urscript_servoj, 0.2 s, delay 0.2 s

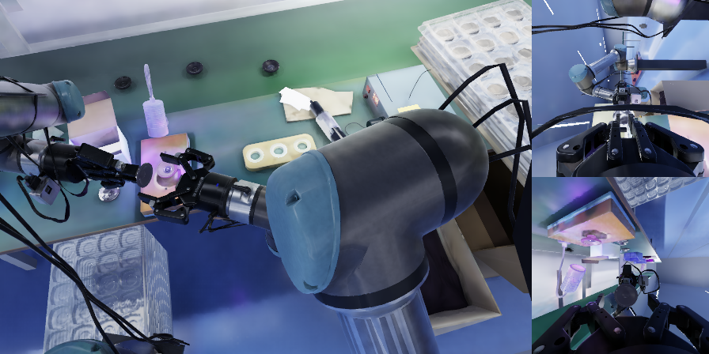R joints 124 -40 112 -251 -44 0, 351 318 170, 18 98 -1, -98 18 0, 87. L joints 115 -63 109 -46 -152 89, 354 354 167, -6 -100 -1, 0 1 -100, 20. Camera 40 29 751, 49 10 -86, 13 -99 -4
servoj([2.1582, -0.7050, 1.9481, -4.3764, -0.7646, -0.0028]) # right
rq_move(2) # right
servoj([2.0060, -1.0976, 1.8952, -0.8058, -2.6521, 1.5618]) # left
rq_move(197) # left

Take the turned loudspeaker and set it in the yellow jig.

servoj([2.1674, -0.6978, 1.9306, -4.3697, -0.7772, 0.0005]) # right
rq_move(0) # right
servoj([1.9989, -1.1072, 1.9016, -0.8027, -2.6587, 1.5631]) # left
rq_move(255) # left
